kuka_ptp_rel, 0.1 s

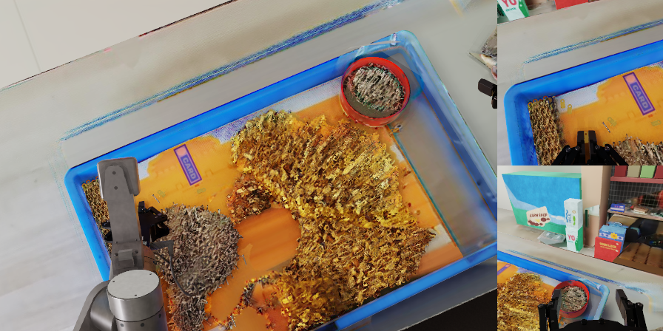R joints -21 23 58 -115 18 32 69, 364 -437 255, 88 38 -27, 39 -92 -2, 70. L joints -21 25 50 -108 -66 46 51, 470 51 54, 67 -23 -71, -33 -94 0, 5. Camera 119 48 1091, 31 -16 -94, -45 -89 0

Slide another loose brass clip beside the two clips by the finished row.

L: GRIP(2.4)
